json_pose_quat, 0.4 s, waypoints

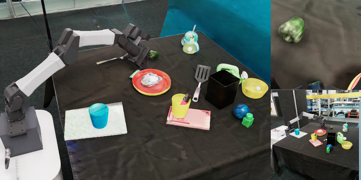R 623 171 22, 67 12 -73, 32 -94 13, 49. Camera 175 -959 805, 27 74 -61, 94 -34 0
{"arm": {"position": [0.623, 0.171, 0.022], "rotation": [0.003, 0.913, 0.174, 0.368], "gripper": 0.049}}

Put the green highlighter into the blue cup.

{"arm": {"position": [0.621, 0.170, 0.016], "rotation": [0.002, 0.917, 0.169, 0.362], "gripper": 0.048}}
